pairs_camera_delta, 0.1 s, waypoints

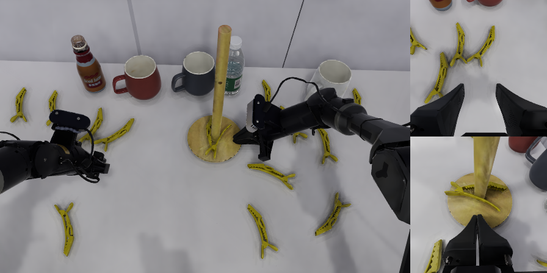R 82 6 790, -73 29 62, 9 -86 50, 0. L -255 52 725, 10 8 99, 97 23 -11, 53. Camera 695, 2 -53 -85

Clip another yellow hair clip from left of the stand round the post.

R: position x=+6 y=+12 z=+12 rotation rx=-1.4 ry=+1.2 rz=-0.8 | L: position x=-96 y=+3 z=-6 rotation rx=-0.2 ry=-0.1 rz=+0.4 grip=+1
